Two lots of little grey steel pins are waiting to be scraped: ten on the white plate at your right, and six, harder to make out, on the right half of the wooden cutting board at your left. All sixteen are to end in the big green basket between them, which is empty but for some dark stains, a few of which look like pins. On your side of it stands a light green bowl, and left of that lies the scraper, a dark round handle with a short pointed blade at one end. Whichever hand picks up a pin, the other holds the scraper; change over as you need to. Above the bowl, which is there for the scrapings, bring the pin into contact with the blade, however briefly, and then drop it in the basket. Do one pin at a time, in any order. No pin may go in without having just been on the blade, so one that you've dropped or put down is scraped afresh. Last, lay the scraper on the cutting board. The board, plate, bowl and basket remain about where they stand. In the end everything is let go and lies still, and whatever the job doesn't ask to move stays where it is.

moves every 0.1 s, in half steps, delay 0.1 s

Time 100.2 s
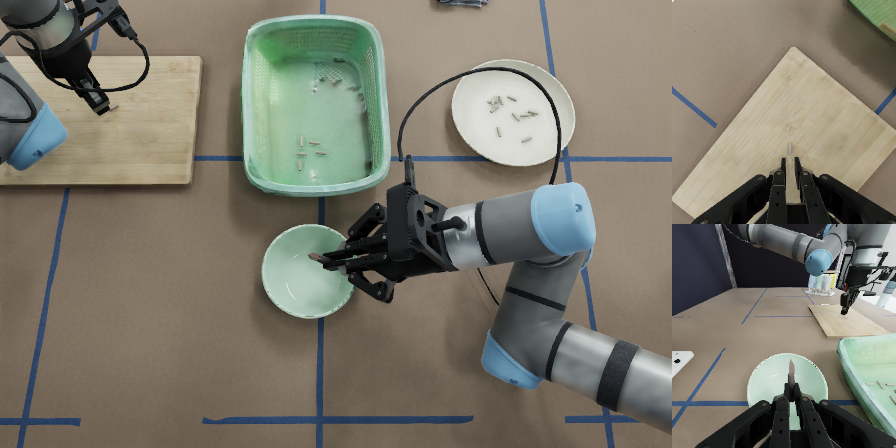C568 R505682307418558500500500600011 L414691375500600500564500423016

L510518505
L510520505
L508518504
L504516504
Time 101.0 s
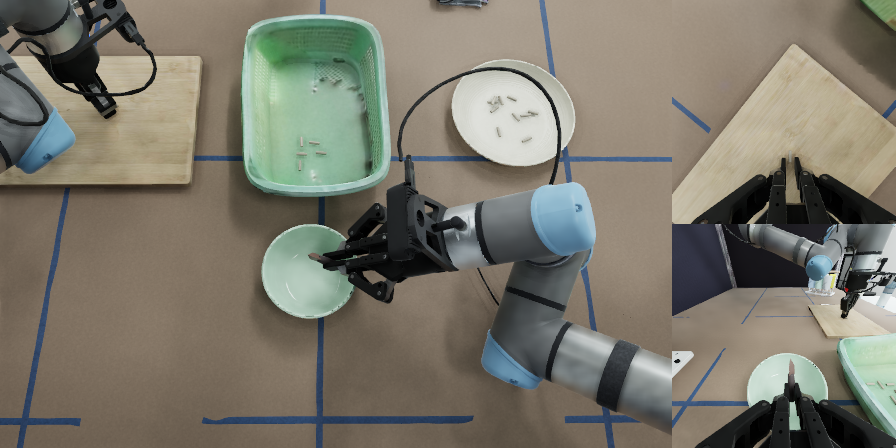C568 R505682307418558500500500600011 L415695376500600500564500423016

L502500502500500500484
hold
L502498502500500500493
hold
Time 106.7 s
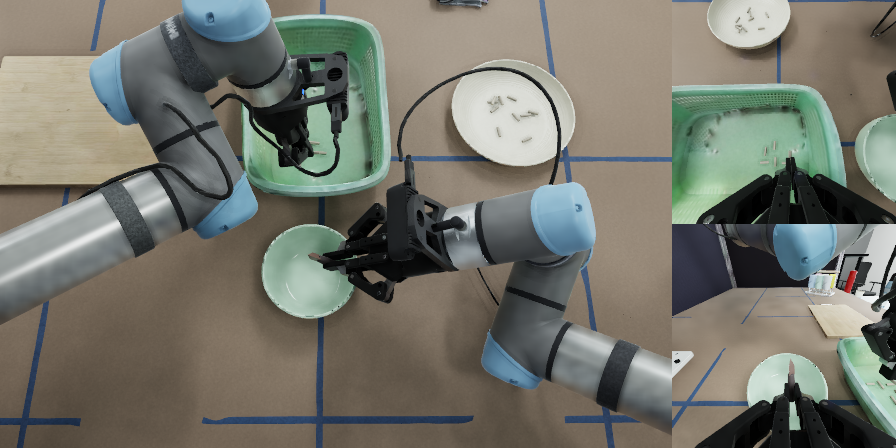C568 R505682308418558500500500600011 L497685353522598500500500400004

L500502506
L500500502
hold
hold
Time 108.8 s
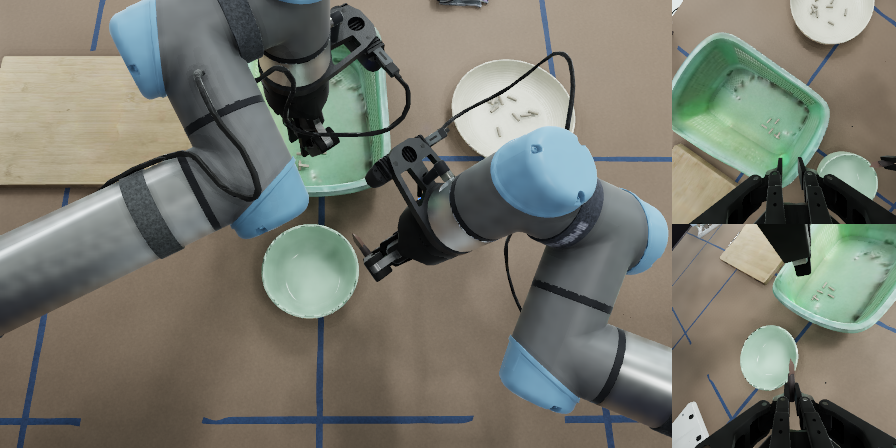C568 R523678306467595501581528551011 L496667346500600500561500421025

R573576488478606435490 L502498498
R560596491487588445490
R540600494494562462490
R526600497497540474490
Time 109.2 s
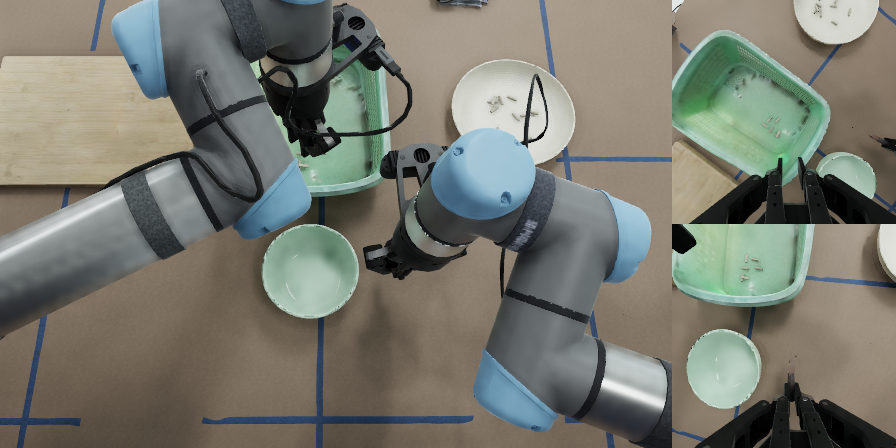C568 R531686306491600500599509513011 L496667346500600500562500421025

R514582497499522486490
R506564498500510492490
R502542498
R500528498
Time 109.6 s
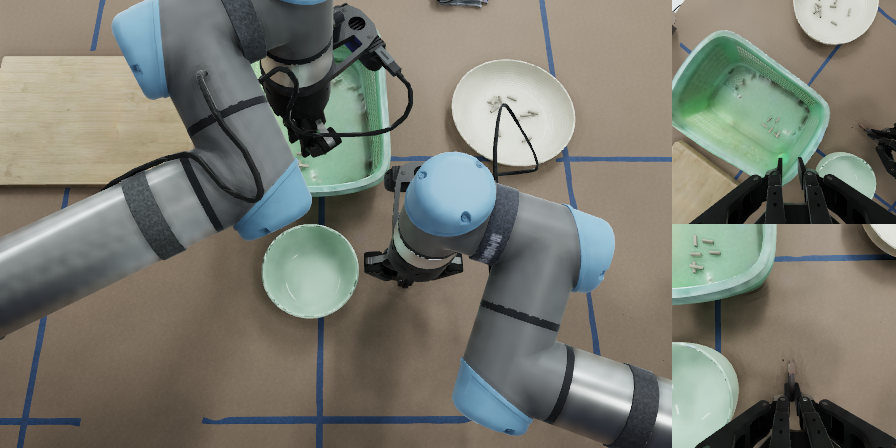C568 R534697305500600500600500501011 L497667346500600500562500421025

R498516498
R498508500
R498504500
hold
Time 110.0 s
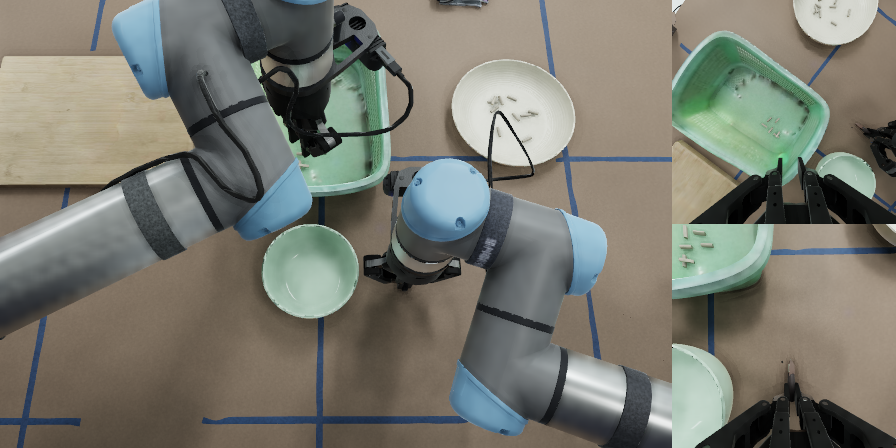C568 R534699305500600500600500500011 L497667346500600500562500421025

hold
hold
R498500500500500502516
R498500500500500502516
R498490500500500500516
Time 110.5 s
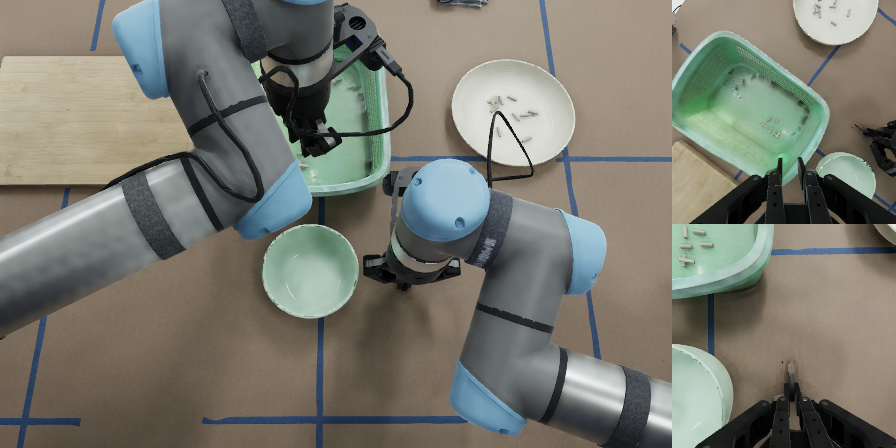C568 R534699305500600500600500501011 L497667346500600500562500421025

R500480498500502500516
R508456504500500500511
R515436509500498500500
R542420530500490500500
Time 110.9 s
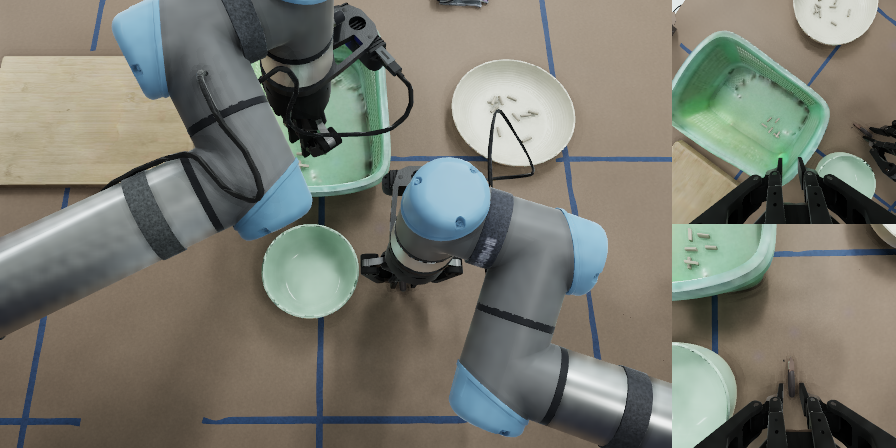C568 R534696305500600500600500500026 L497667346500600500562500421025

R565412546500482500500
R600418571500470500500 L506500492500494500500
R629426593500462500500 L513500483500488500500
R652440610500454500500 L534502462500474500500
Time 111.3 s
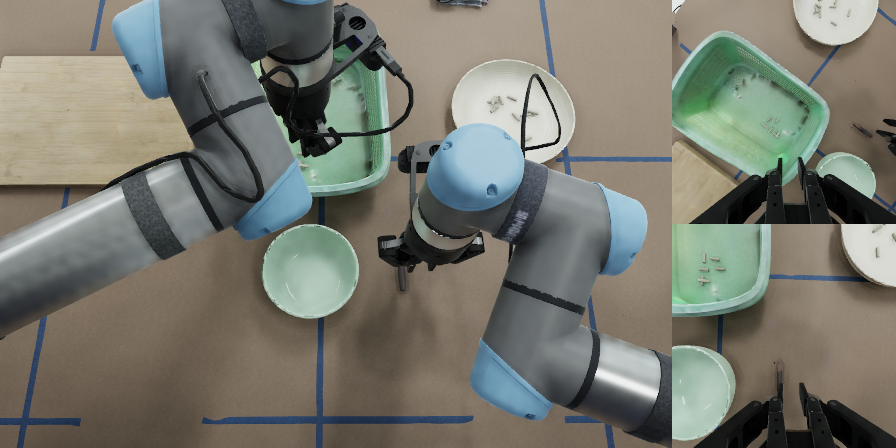C568 R542686311500600500600500509026 L497667346500600500563500422025

R665450621500450500500 L551502443500462500500
R662466633500450500500 L572502420500448500500
R654478640500450500500 L587502401500436500500
R641498650500452500500 L598504386500428500500
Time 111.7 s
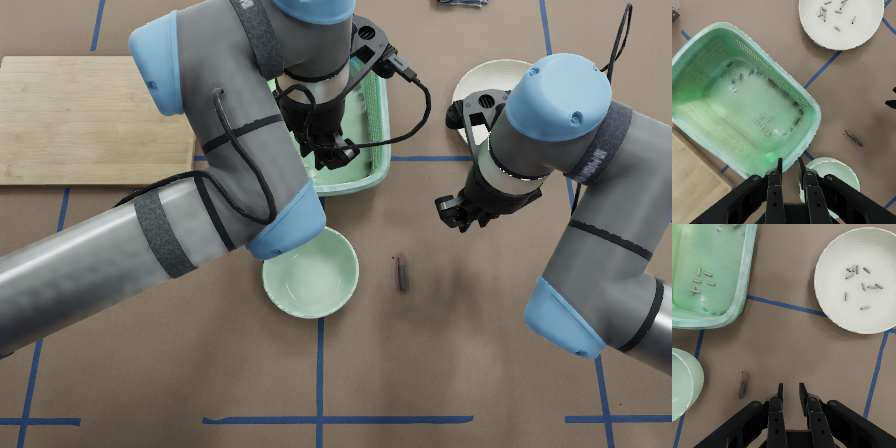C568 R561681326500600500596500529026 L503668338500600500575500434025

R629512655500452500500 L605504378500422500500
R617524662500452500500 L607504376500420500500
R607530666500452500500 L609504374500418500500
R597532657500456500500 L605508378500422500500
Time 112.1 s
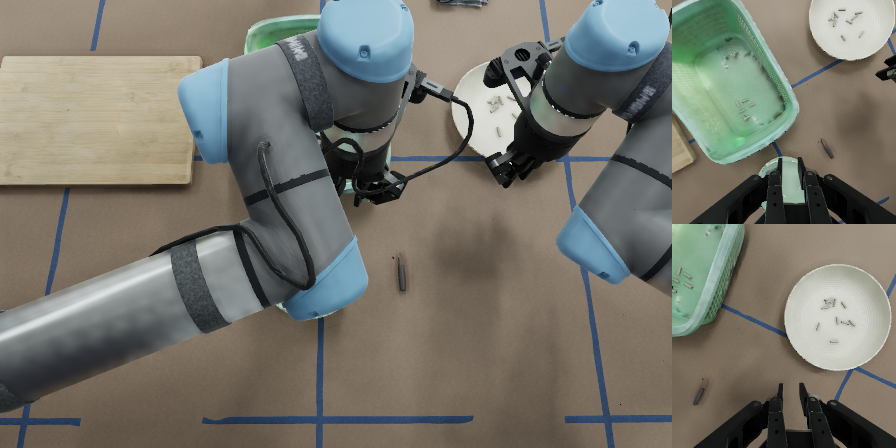C568 R575683345500600499588500548026 L516668324500600500592500461025

R588530645500460500500 L602514380500424500500
R571524618500468500500 L588536397500436500500
R557518593500476500500 L575556412500448500500
R537512562500484500500 L556586433500464500500
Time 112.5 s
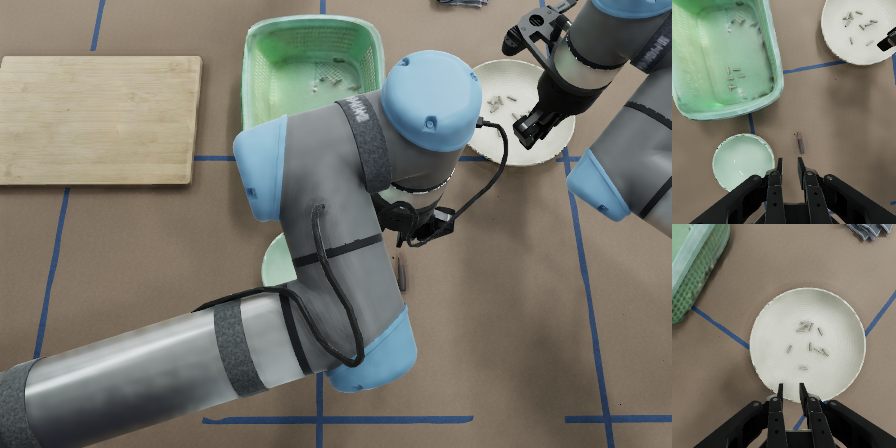C568 R585687361500600499579500561026 L527671311500600500599500490025

R524506539500490500500 L541610450500476500500
R513502521 L528618464500486500500
R507500512 L519620475500494500500
R504498506 L511600483
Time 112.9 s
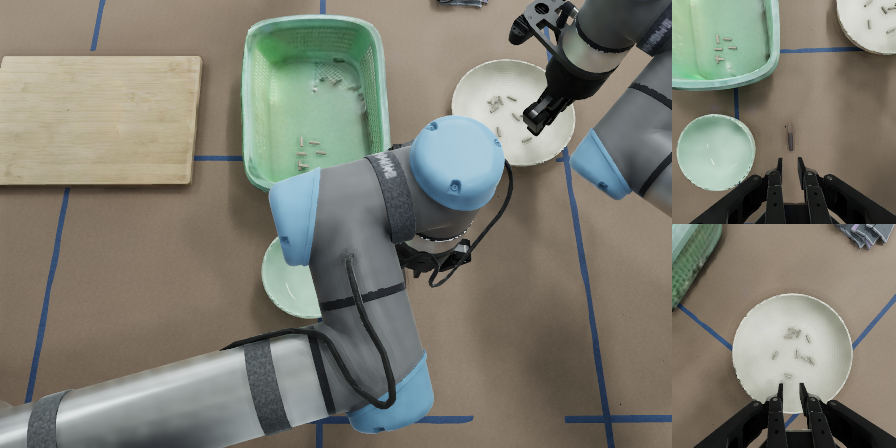C568 R588688365500600499576500565026 L532684305500600499600500499025

R502498504 L507580488
R502498504 L506554492
R502498502 L504532496
R502498502 L502518498
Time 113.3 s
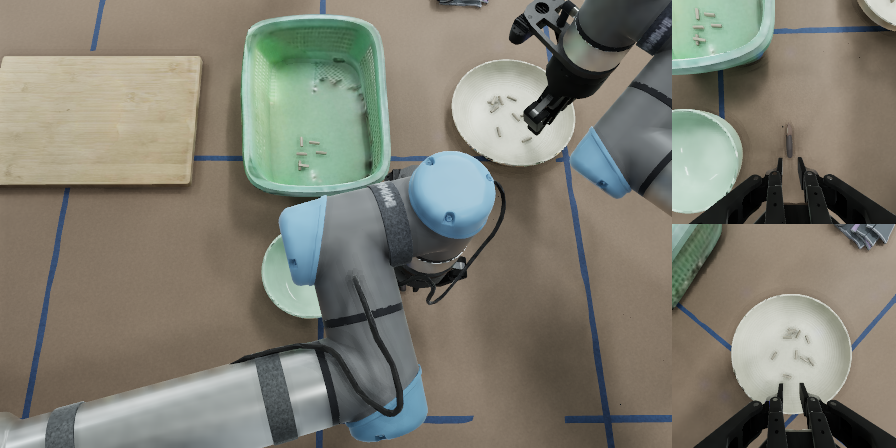C568 R588688365500600499576500565026 L533692303500600499600500500025

R502498502 L502508498
R502498502 L500504500
R502498502
R502498502
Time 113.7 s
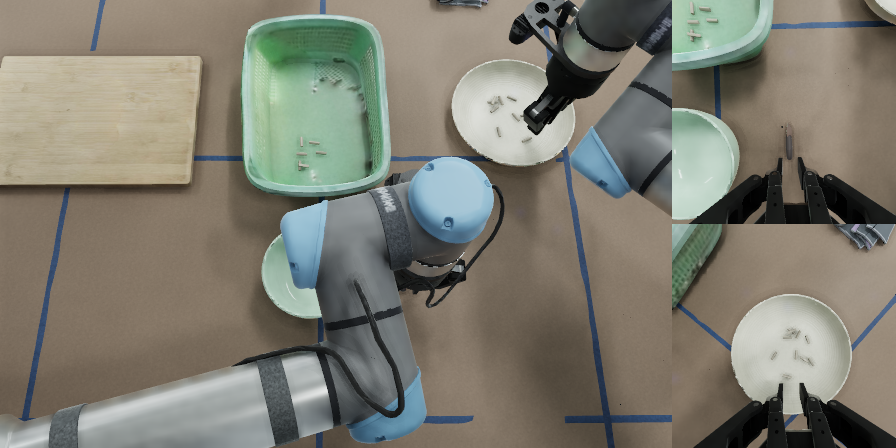C568 R588687366500600499576500565026 L533694303500600499600500500025

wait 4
L500500502
L500502504
L500502506500498500500
L500504506
L500502508
L500502508
L498502508
L499502510
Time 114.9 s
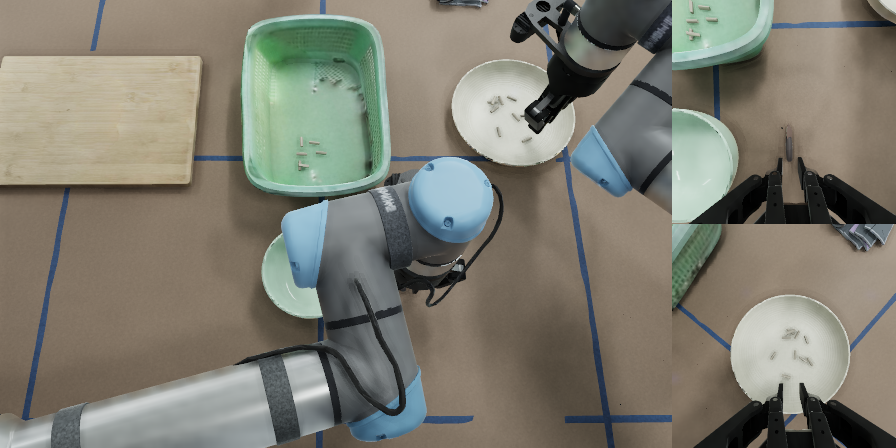C568 R588687366500600499576500565026 L533694304500600499600500500025

L499502510
L499502510500498500500
L501502510
L501502510
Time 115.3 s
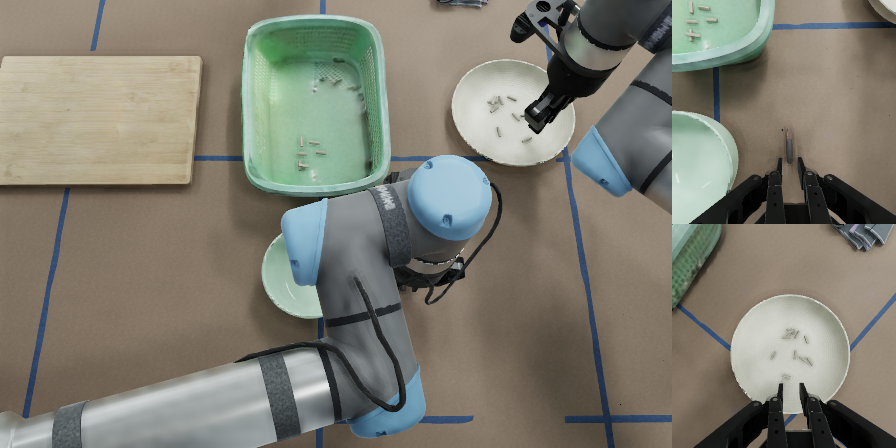C568 R588687366500600499576500565026 L533695304500600499600500500025

L501502510
L501502510
L498504508
L498504508
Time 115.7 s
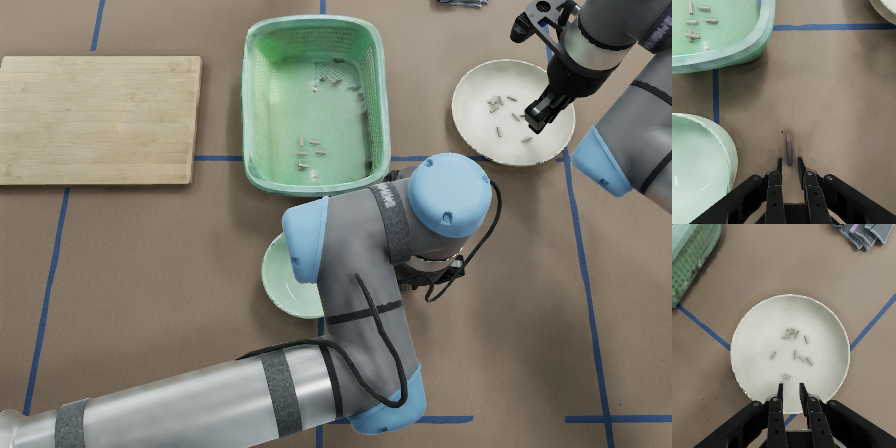C568 R588688366500600499576500565026 L533695305499600499600501501025

L498506506
L500506506
L500506504
L500506504
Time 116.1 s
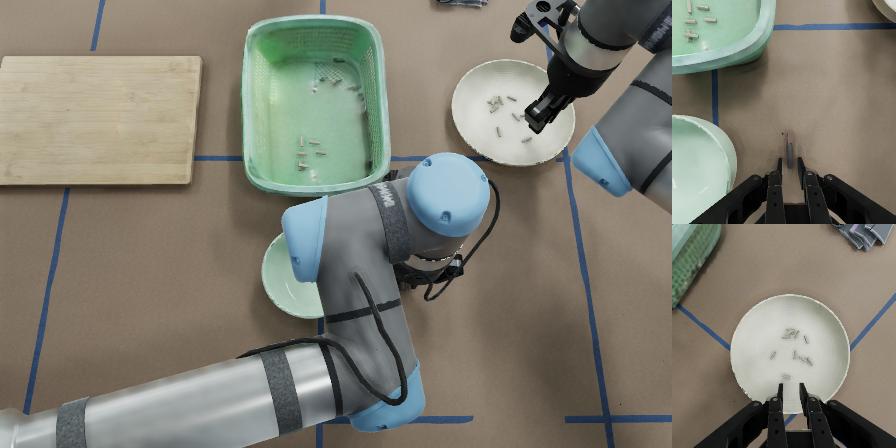C568 R588688366500600499576500565026 L533696306499600499600501501025

L500506504
L500506504
L500506502
L500508502
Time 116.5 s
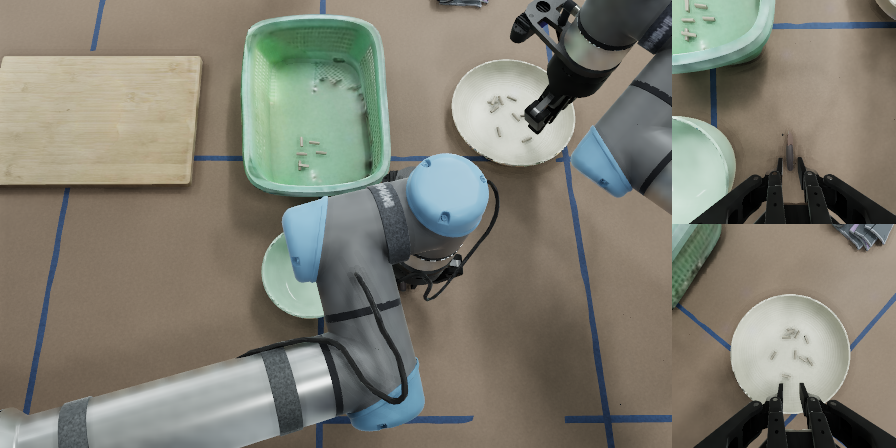C568 R588688366500600499576500565026 L533697306499600499600501501025

L500508502
L500508502
L500508502
L500508500
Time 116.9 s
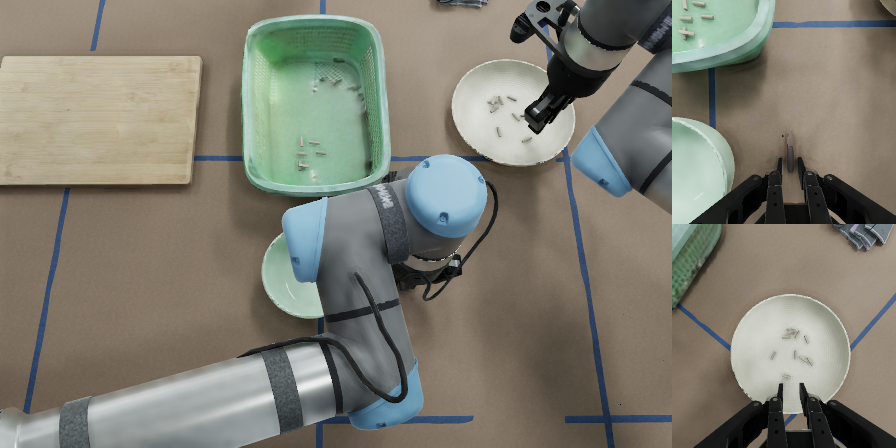C568 R588688366500600499576500565026 L533698306499600499600501501025

L500508500
L502508500
L502508500
L502508500
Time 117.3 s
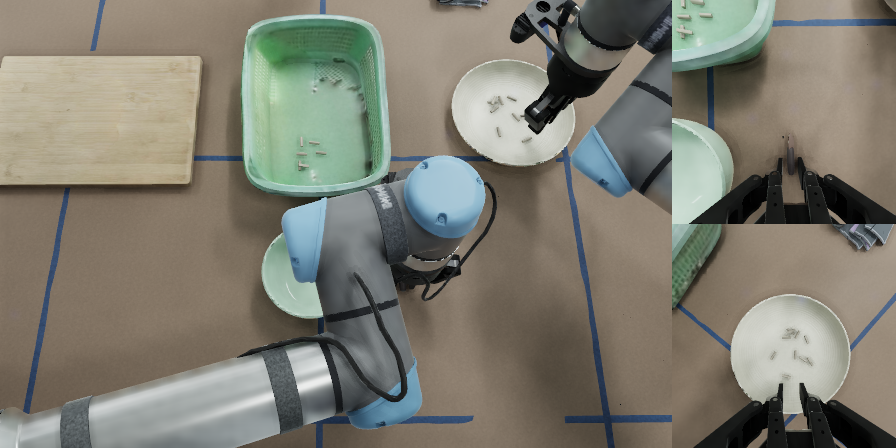C568 R588688366500600499576500565026 L533699306499600500600501501025

L502508500
L500500500
L500500500
L498498500
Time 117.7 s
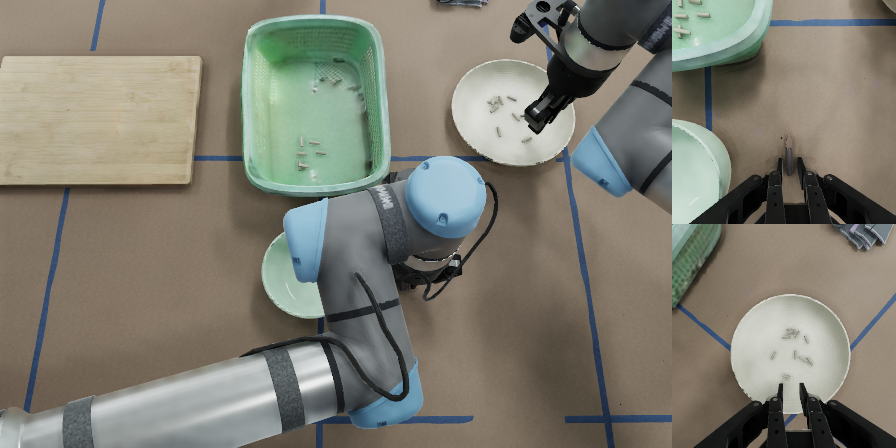C568 R588688366500600499576500565026 L533699306500600500600500501025

L498496500
hold
hold
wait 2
L498502500
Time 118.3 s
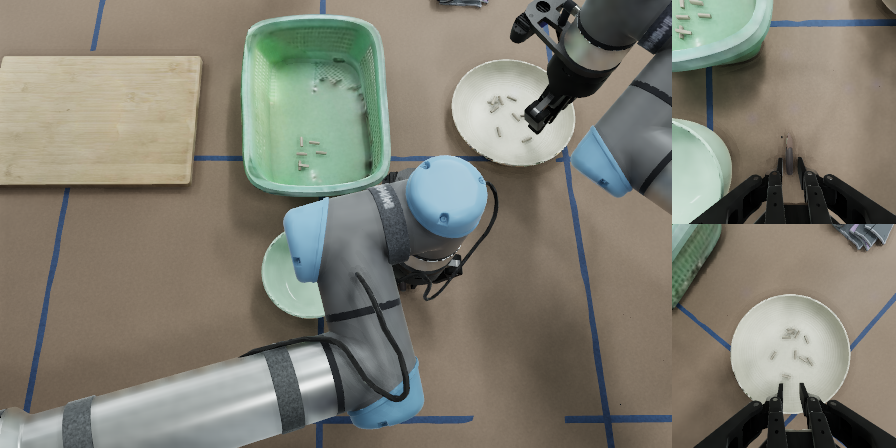C568 R588688366500600499576500565026 L533699306500600500600500501025

L498504500
L498506500
L498506500
L498506500
L496504500
L498504500
L498504500
L498504500
L498504500
hold
hold
hold
L498502498
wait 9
L498500498
L498498498
L498498498500498500475
L498498500500498500475
L498498500500498500475
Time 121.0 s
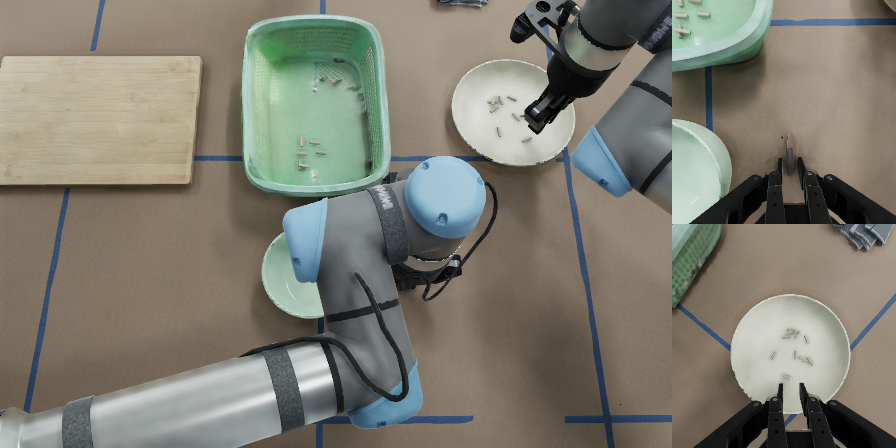C568 R588688366500600499576500565026 L533699306500600500600500501025

hold
L498498500500500500485
L498498500500500500489
L498498500500500500489
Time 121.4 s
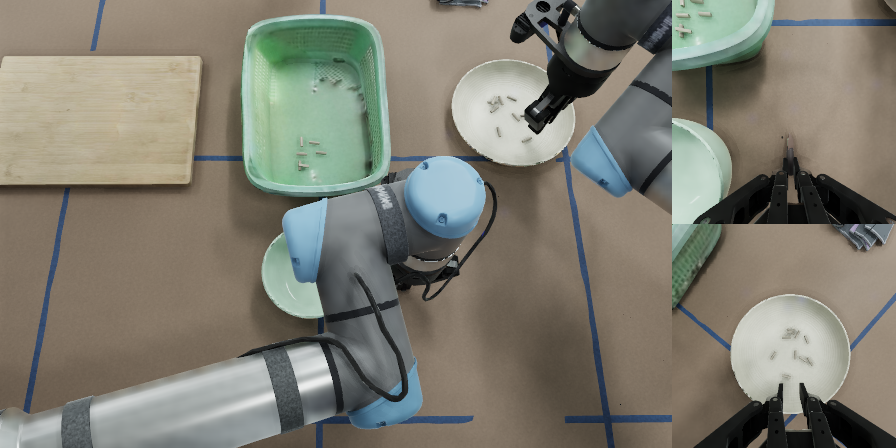C568 R588688366500600499576500565026 L533699306500600500600500502011

R498500502500492502500 L500486500500500500489
R494502502500484502500 L500474500
R488508505500462502500 L496444500500504498490
R482512507500444502500 L492420500502508496490
R472518510500420502500 L478402501501526486490
R466524510498402502500 L466392502503542478490
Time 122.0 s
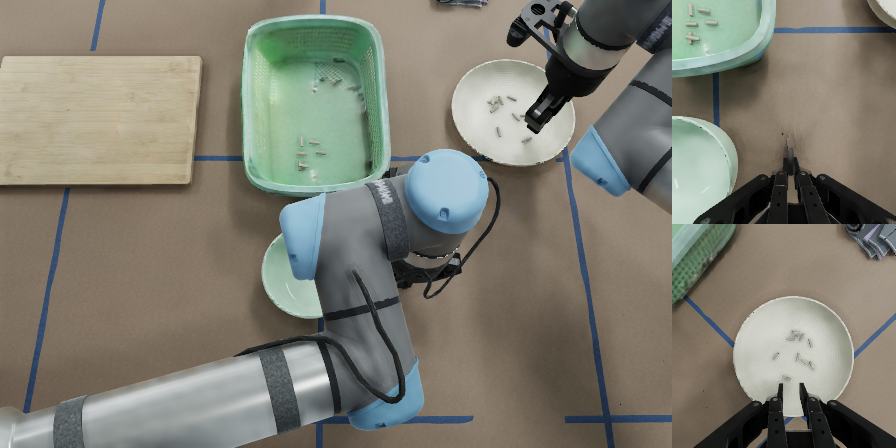C568 R587688366499600499564501577026 L533692306501600500600499499011

R463526512498390502500 L444400501508570462490
R461528512498382502500 L428412502513592449490
R461526512498386502500 L412430501525610439490
R463526512500394502500 L400444500532620432490
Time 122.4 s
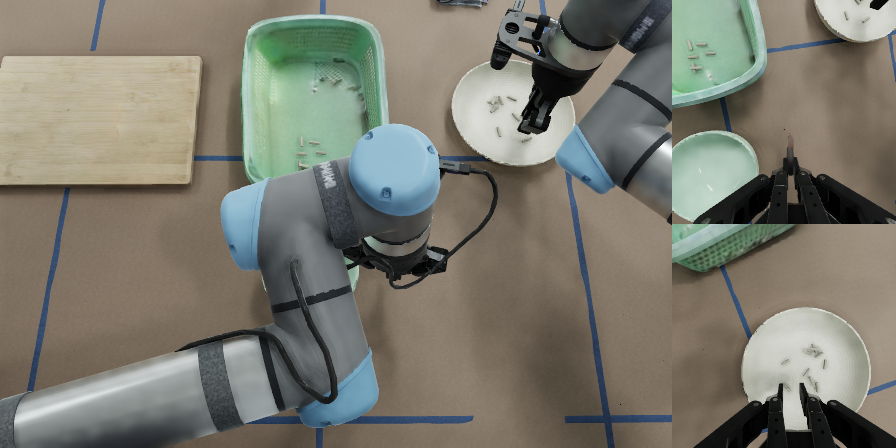C568 R583691368499600498524502597026 L526681306517598500594483470011

R468520510500414502500 L392462500546624427490
R476516507500432502500 L386476498554622423490
R484512505500454502500 L380492499566618420490
R490508503500472500500 L376506497574612418490
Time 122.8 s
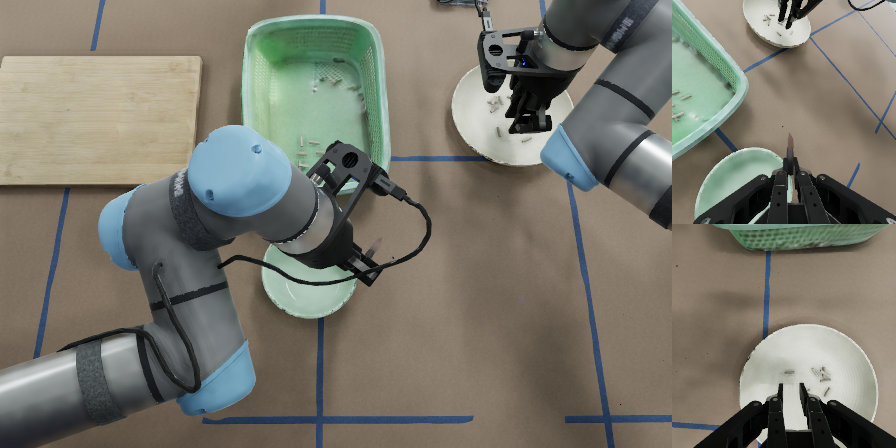C568 R579694369499600498489502599026 L514678306547588500558469425011

R494506500500484500500 L380512497578598422490
R496504500498492500500 L384518496578586428490
L404516497567566440490
L422512498555550453490
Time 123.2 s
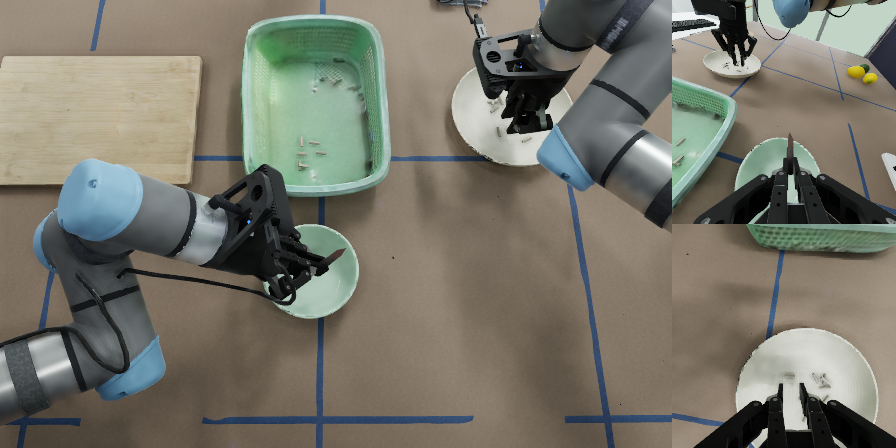C568 R579694369499600498483502598026 L501680306573568500515485402011

L448508499538532468490
L468504500523518481490
L482502499513508489490
L490500501506504496490
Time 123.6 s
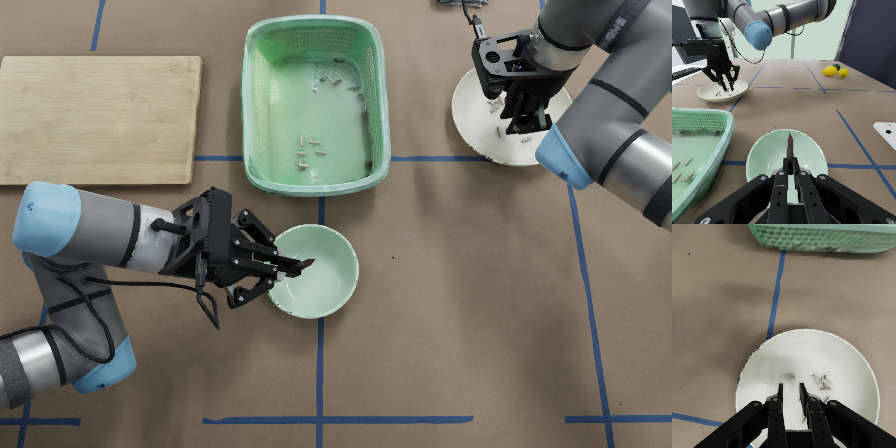C568 R579694369499600497482503598026 L495681306581559500501498400011

L494498502
L498498502
hold
hold
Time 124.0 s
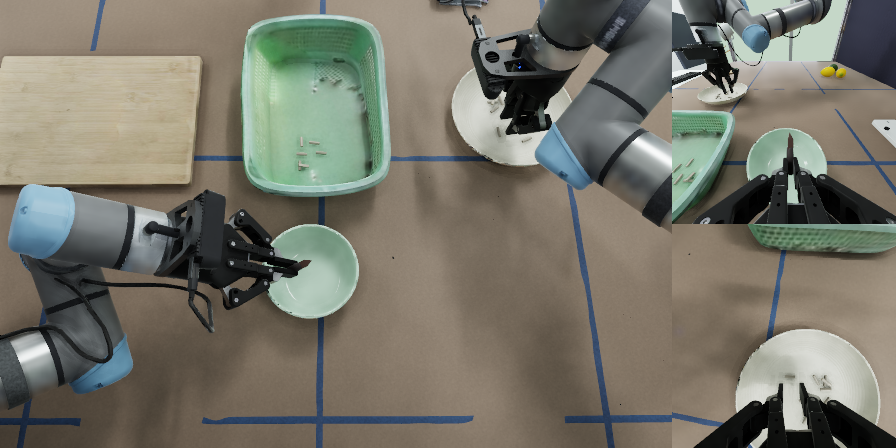C568 R578694369499600497483502598026 L494681306582558500500500400011

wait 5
R498500498
R498502498
R496504498
R496506498
R496508496
R496508496
R494510496
R492510496
R492510496
R492510494
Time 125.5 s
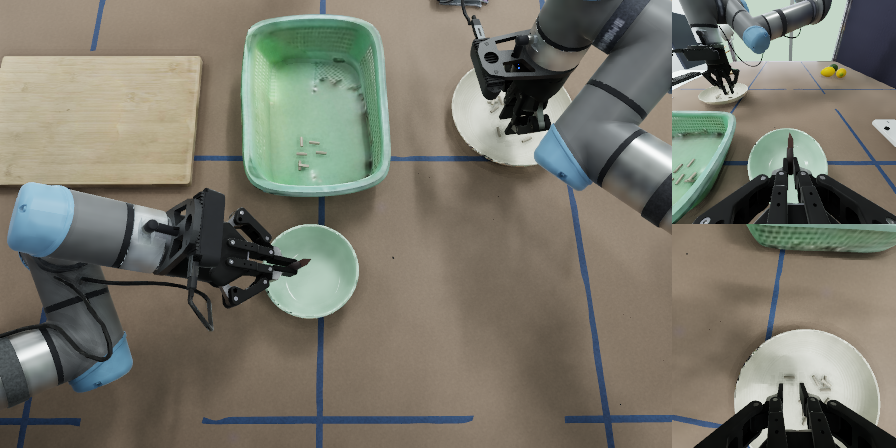C568 R578695369499600497483502598026 L494681306582558500500500400011

R492510494
R492510494
R494510496
R494512496
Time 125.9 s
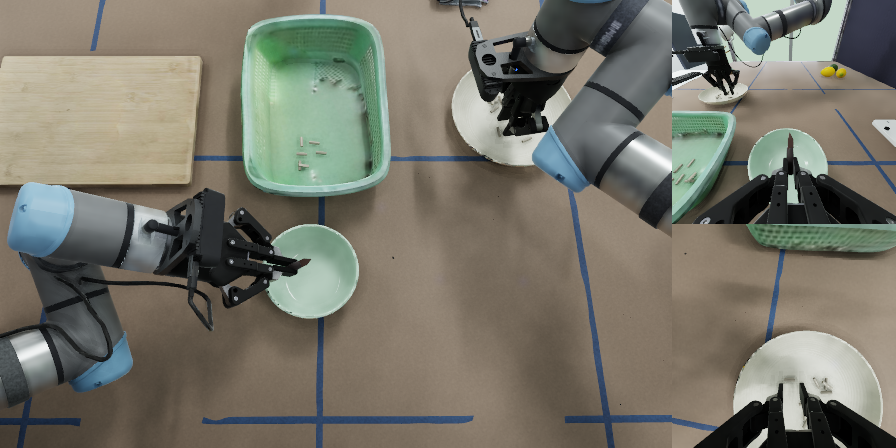C568 R578696369499600497483502598026 L494681306582558500500500400011

R496512496
R496510496
R496510496
R496510496
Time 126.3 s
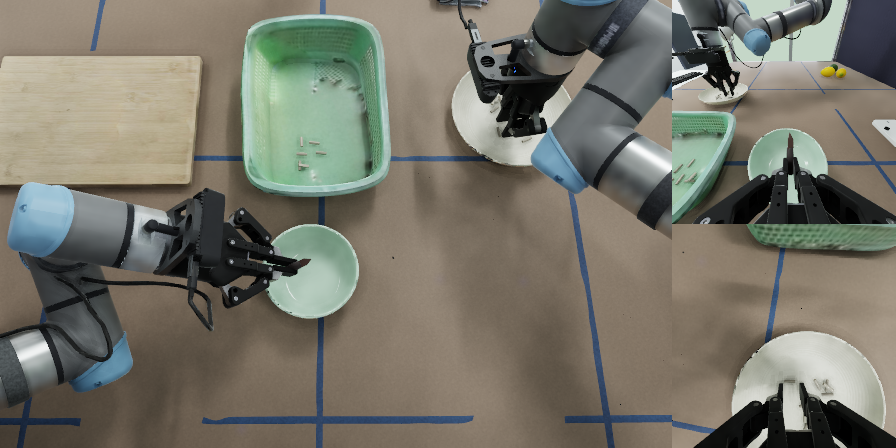C568 R578697369499600497483502598026 L494681306582558500500500400011

R496510496
R496510496
R496510498
R496510498
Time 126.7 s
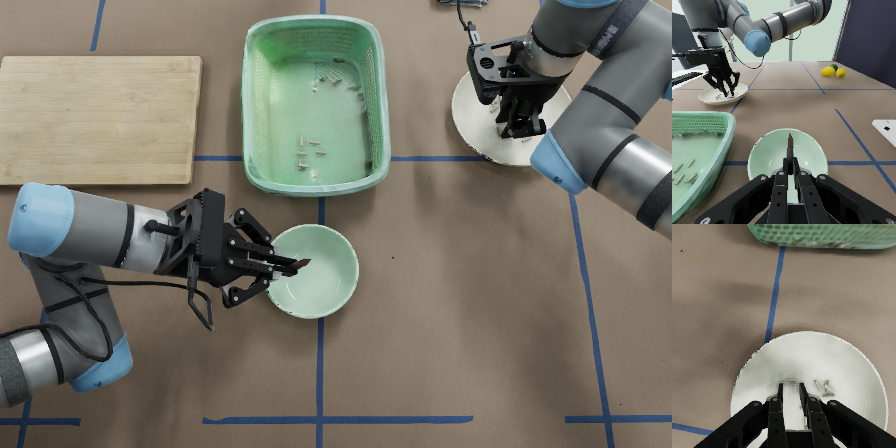C568 R577697369499600497483502598026 L494681306582558500500500400011

R496512498
R496510496
R496510496
R496510496
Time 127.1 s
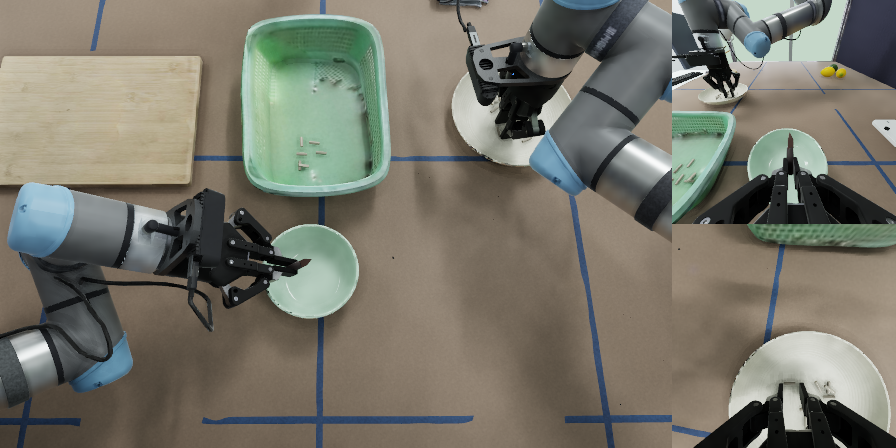C568 R577698369499600497483502598026 L494681306582558500500500400011

R496510496
R496510496
R496510496
R500500500
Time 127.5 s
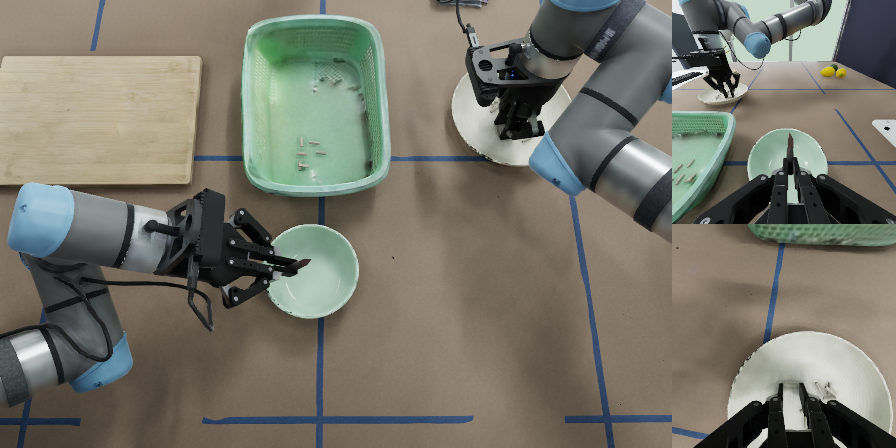C568 R577699369499600498483502598026 L494681306582558500500500400011

hold
R500498498
R502496498
R502494498
R502496498
hold
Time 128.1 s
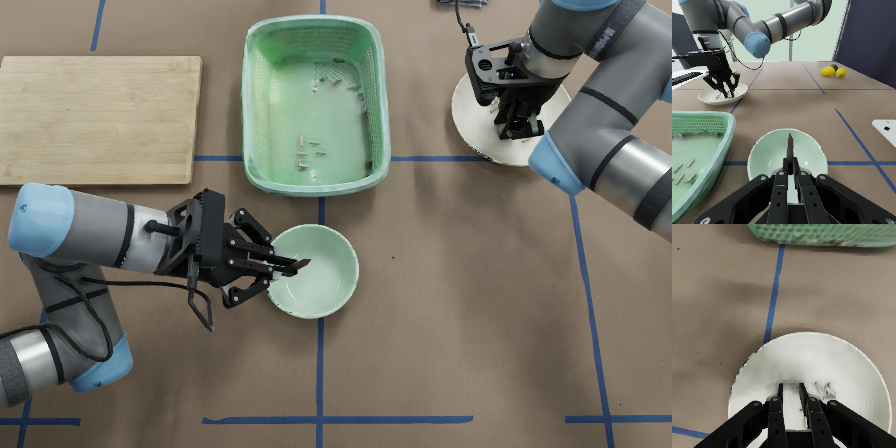C568 R577698369499600497482502598026 L494681306582558500500500400011

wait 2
R500504496
R500506494
R498506494
R498506494
R496504496
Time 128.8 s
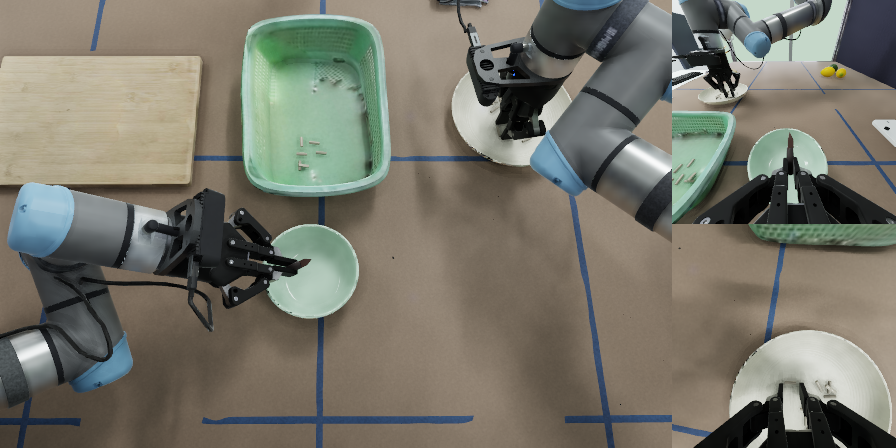C568 R578698369499600497483502598026 L494681306582558500500500400011

R496504496
R498504496
R498502498
hold
hold
R498502498
R498502498
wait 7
R498500498
R498498498
R498498498500502500474
R498498498500502500474
